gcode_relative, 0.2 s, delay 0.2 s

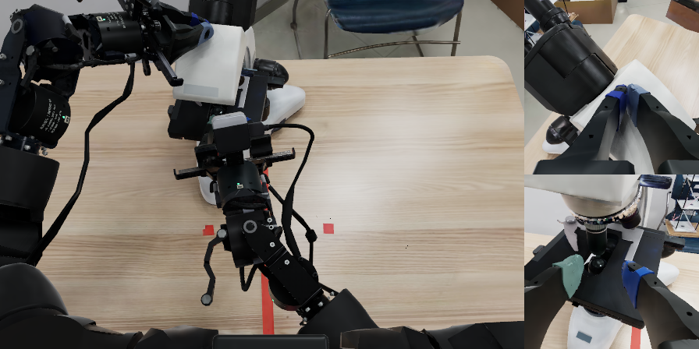R 380 61 223, 97 18 -18, 18 -98 1, 33. L 437 79 350, 45 -81 -38, -87 -49 0, 0. Camera -1 13 801, 45 -1 -89, -1 -100 0

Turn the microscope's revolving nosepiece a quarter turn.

T1 G91 G1 X2.2 Y3.7 Z-1.3 A0.2 B-0.3 C-0.3 S32.7
T2 G91 G1 X-0.5 Y0.2 Z-2.6 A-0.5 B0.1 C-0.6 S0.0
